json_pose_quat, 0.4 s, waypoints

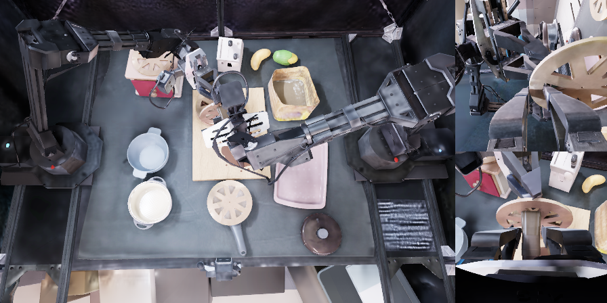R 36 -11 190, 70 25 -67, 31 -95 -3, 24. L 83 0 201, -85 -52 0, 0 0 -100, 16. Camera -282 -15 874, 32 0 -95, -2 -100 -1
{"right": {"position": [0.036, -0.011, 0.190], "rotation": [0.077, -0.903, -0.136, -0.400], "gripper": 0.024}, "left": {"position": [0.083, 0.000, 0.201], "rotation": [0.346, -0.345, -0.615, 0.618], "gripper": 0.016}}

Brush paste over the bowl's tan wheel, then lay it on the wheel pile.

{"right": {"position": [0.038, -0.010, 0.183], "rotation": [0.070, -0.903, -0.138, -0.401], "gripper": 0.000}, "left": {"rotation": [0.347, -0.346, -0.615, 0.618], "gripper": 0.000}}
